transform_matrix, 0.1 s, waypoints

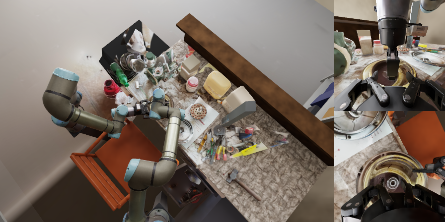R 562 98 19, 0 0 -100, -86 50 0, 57. L 523 121 49, 82 -46 -34, -49 -87 0, 87. Camera 319 -220 1381, 19 19 -96, 72 -70 0
right matrix: -0.503 -0.864 -0.002 0.562 -0.864 0.503 0.000 0.098 0.001 0.001 -1.000 0.019; gripper: 0.057
left matrix: 0.294 -0.494 0.819 0.523 -0.169 -0.870 -0.464 0.121 0.941 -0.002 -0.339 0.049; gripper: 0.087

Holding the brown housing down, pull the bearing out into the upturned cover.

right matrix: -0.503 -0.864 -0.005 0.561 -0.864 0.503 0.004 0.100 -0.001 0.006 -1.000 0.017; gripper: 0.016
left matrix: 0.297 -0.494 0.817 0.522 -0.175 -0.869 -0.463 0.122 0.939 -0.005 -0.344 0.047; gripper: 0.088
